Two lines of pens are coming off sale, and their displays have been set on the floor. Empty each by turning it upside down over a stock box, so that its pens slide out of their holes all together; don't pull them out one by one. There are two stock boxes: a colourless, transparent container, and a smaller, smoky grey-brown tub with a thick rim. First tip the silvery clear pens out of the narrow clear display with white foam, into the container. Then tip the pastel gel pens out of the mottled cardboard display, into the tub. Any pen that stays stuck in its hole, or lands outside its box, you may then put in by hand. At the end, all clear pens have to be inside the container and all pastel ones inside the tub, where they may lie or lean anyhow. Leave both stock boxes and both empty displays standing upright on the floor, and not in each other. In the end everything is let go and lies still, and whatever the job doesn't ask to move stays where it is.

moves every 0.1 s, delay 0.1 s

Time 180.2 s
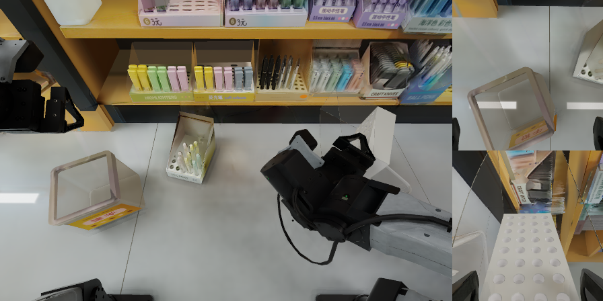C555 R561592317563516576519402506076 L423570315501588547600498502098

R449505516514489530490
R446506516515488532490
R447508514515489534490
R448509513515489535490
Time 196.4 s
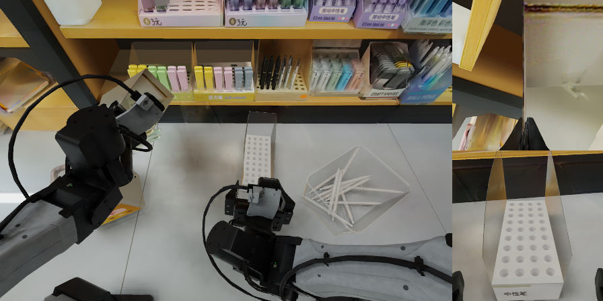C555 R518621309512528595599500488098 L438581339468513594545589503002

L472492477486479522499
L470494474484479521499
L469496473482479520499
L467498471480479520499
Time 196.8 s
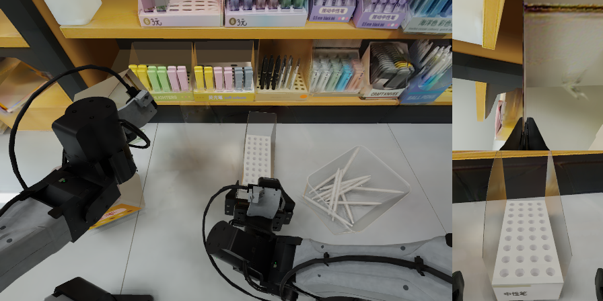C555 R518621309512528595599500488098 L432576334450513585527596501002

L467500471478480519499
L466503470476481519499
L465504469475481519499
L465505469474482519499
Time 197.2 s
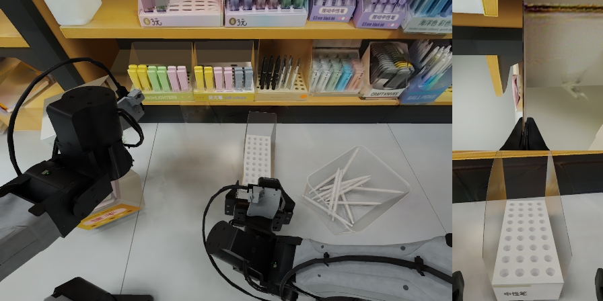C555 R518621309512528595599500488098 L425574329435516574513599491002

L465506469472482518499
L468506471471484518499
L470506473470485518499
L474510476469487519499
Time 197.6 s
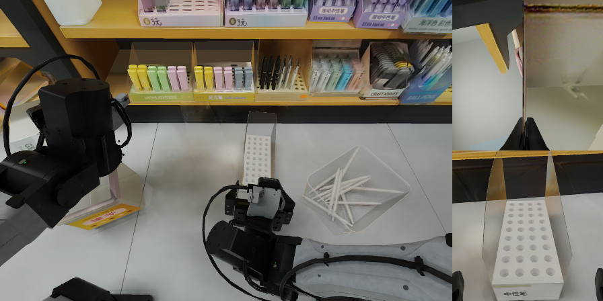C555 R518621309512528595599500488098 L416572323423519561503597474002

L478512479467488520499
L481512483467489520499
L484509486467490520499
L486508489467491521499
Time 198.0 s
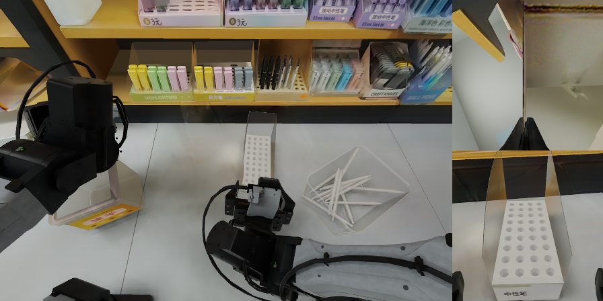C555 R518621309512528595599500488098 L411574321416520551493588453002

L488508490467492521499
L489508492467492521499
L491508493467493521499
L492508495466493521499
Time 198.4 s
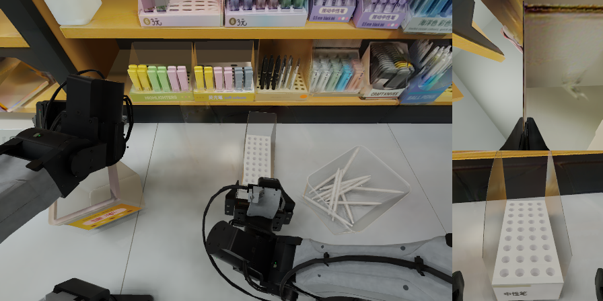C555 R518621309512528595599500488098 L410576322412518544482573434002

L494509496466494521499
L495510497466494521499
L496510497465495521499
L497510497467496520499
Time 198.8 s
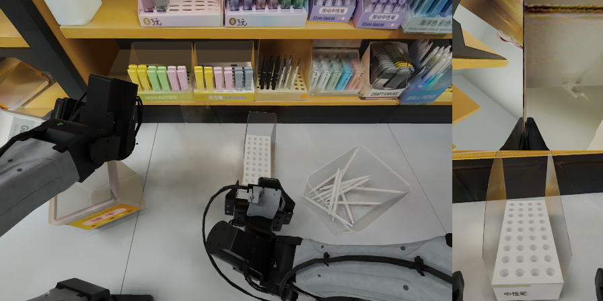C555 R518621309512528595599500488098 L410580325409516539474553419002

L498508497469496519499
L498506496473496517499
L498504494478496514499
L497504493480496513499
